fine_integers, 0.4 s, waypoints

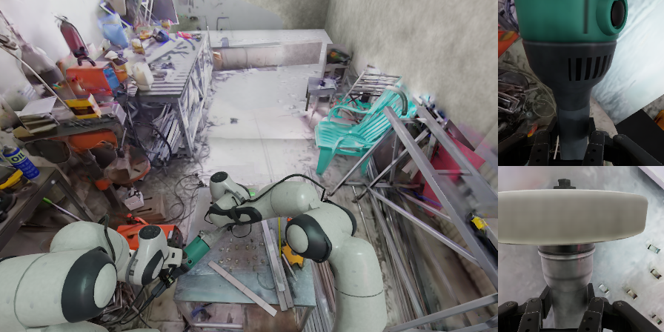R 552 102 57, -2 -1 -100, -65 -76 2, 44. L 293 336 40, -11 7 -99, -64 -77 2, 39. Camera -75 -44 1107, 70 3 -71, 2 -100 -2
55234,10153,5674,29357,-10781,-310,4362,29337,33568,3952,-29204,10563,2028,3934

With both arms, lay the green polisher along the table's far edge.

55849,10215,7325,29363,-10951,-59,340,30072,33839,5251,-29123,10705,1605,10
